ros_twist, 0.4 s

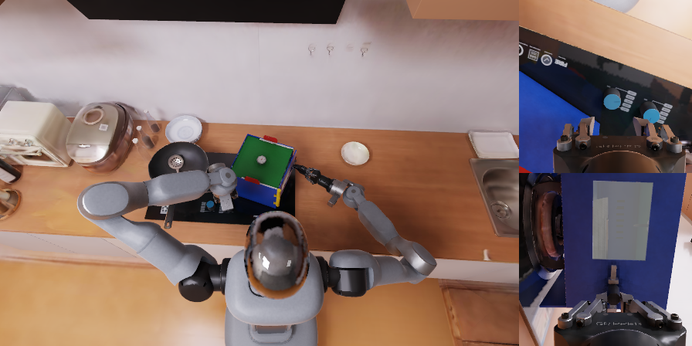R 534 -140 124, 57 82 1, -1 0 100, 17. L 352 181 166, 20 5 -98, -26 97 0, 54. Camera -138 24 1257, 49 1 -87, -2 -100 -2

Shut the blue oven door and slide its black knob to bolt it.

right_twist: {linear: {x: 0.007, y: 0.013, z: -0.001}, angular: {x: 0.00, y: 0.00, z: 0.00}}
right_gripper: {position: 0.000}
left_twist: {linear: {x: 0.000, y: 0.000, z: 0.000}, angular: {x: 0.00, y: 0.00, z: 0.00}}
left_gripper: {position: 0.054}
